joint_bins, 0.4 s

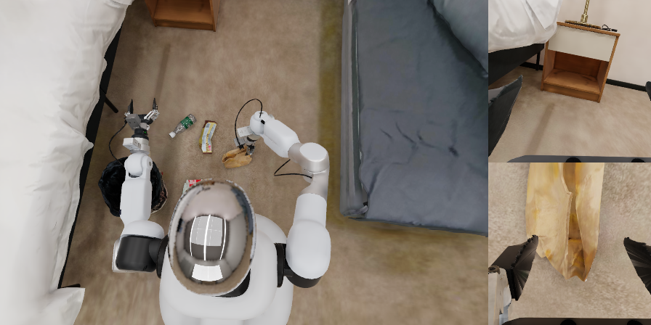R joints 1 79 -72 44 11 -3 -54, 521 -19 86, -7 23 -97, 91 42 3, 73. L joints 70 -68 -40 -95 -33 -3 3, 594 423 414, 99 9 4, 9 -98 17, 101. Camera 26 -42 1438, 29 1 -96, 8 -100 1

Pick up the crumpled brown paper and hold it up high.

122 136 127 110 127 138 131 185 128 128 128 128 128 128 128 255
